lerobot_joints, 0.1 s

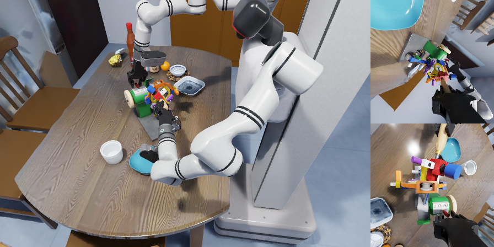R joints 90 94 -130 -36 -106 -79 90, 504 -87 201, 27 0 -96, 74 64 21, 31. L joints -31 -81 157 56 -16 68 -169, 344 66 219, 26 -96 -6, 65 13 75, 21. Camera 158 725 807, 11 -70 -71, -99 -15 -1
{"right_j1.pos": 90.2, "right_j2.pos": 94.2, "right_j3.pos": -130.1, "right_j4.pos": -36.4, "right_j5.pos": -106.0, "right_j6.pos": -78.8, "right_j7.pos": 89.7, "right_grip.pos": 49, "left_j1.pos": -31.2, "left_j2.pos": -80.5, "left_j3.pos": 157.0, "left_j4.pos": 56.1, "left_j5.pos": -16.5, "left_j6.pos": 68.0, "left_j7.pos": -169.3, "left_grip.pos": 33}

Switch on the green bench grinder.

{"right_j1.pos": 90.2, "right_j2.pos": 94.2, "right_j3.pos": -130.1, "right_j4.pos": -36.4, "right_j5.pos": -106.0, "right_j6.pos": -78.8, "right_j7.pos": 89.7, "right_grip.pos": 46, "left_j1.pos": -30.8, "left_j2.pos": -78.8, "left_j3.pos": 156.7, "left_j4.pos": 59.9, "left_j5.pos": -16.2, "left_j6.pos": 65.0, "left_j7.pos": -166.9, "left_grip.pos": 0}
